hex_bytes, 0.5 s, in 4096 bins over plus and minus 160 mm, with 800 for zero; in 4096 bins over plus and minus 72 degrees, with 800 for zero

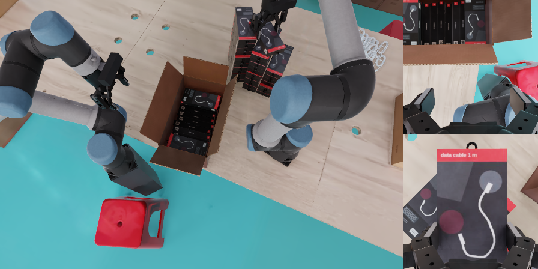R 261 759 720, 8 97 -23, -94 0 -34, 69. L -272 686 391, 25 97 -6, -27 1 -96, 85. Camera 1122, -1 94 35, 100 1 0

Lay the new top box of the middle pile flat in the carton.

8EBF5A84E8957FF5A25A5800800800800800800000
